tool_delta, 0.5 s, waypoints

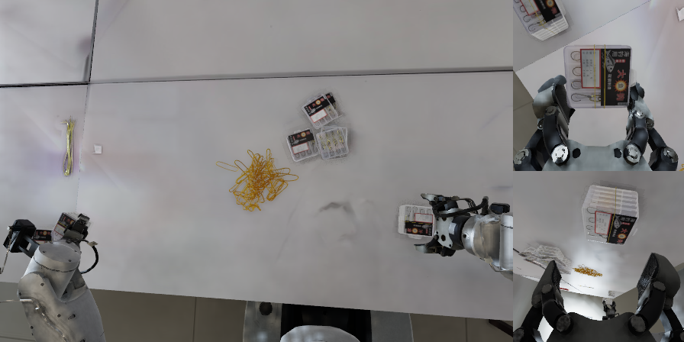R 226 817 -4, -34 92 17, -4 16 -99, 107. L -609 799 -36, -44 85 28, 46 -6 89, 75. Camera 916, -17 98 14, 98 18 0

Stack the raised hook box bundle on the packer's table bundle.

R530503500485501514501 L518455516516502488460
